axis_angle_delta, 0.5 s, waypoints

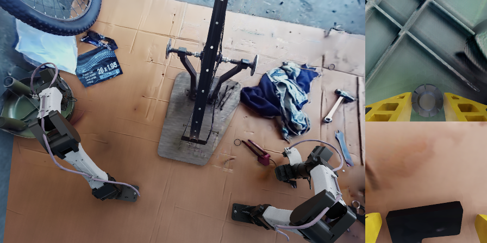R 212 -447 12, -1 0 -100, 36 -93 -1, 86. L 353 667 29, -3 44 -90, 100 5 -1, 28. Camera 107 27 1021, 25 4 -97, 17 -99 0

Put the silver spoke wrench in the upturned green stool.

right position: -0.2 0.3 -0.2; rotation: 0.62 0.26 0.74 0.7; gripper: 8.3
left position: 0.1 -0.1 -0.1; rotation: -0.72 -0.31 -0.62 0.5; gripper: 0.0
